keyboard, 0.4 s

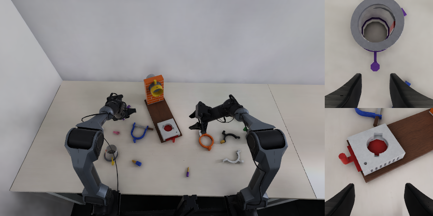R 149 816 476, -69 72 8, 11 -1 99, 60. L -223 850 532, -8 94 33, 97 -1 24, 33. Camera 929, 0 82 57, 100 0 0

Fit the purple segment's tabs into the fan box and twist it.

L> a3 f24 w9 x5
